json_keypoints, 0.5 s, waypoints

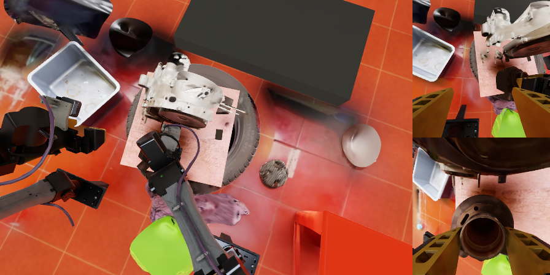R 254 43 122, 29 41 -87, 20 -91 -36, 62. L 224 235 249, 58 -9 -81, 5 -99 15, 93. Camera 212 -136 834, 19 7 -98, 37 -93 0
{"right": {"points": [218.5, -5.8, 225.8, 245.2, 80.3, 136.6, 261.8, 5.6, 107.2]}, "left": {"points": [154.6, 246.0, 346.4, 226.7, 179.6, 257.0, 220.5, 291.3, 240.6]}}

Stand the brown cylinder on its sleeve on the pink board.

{"right": {"points": [238.6, -68.9, 215.0, 261.8, 30.3, 148.3, 268.9, 0.9, 120.0]}, "left": {"points": [99.3, 166.9, 288.0, 202.0, 104.1, 232.5, 181.3, 207.5, 192.1]}}
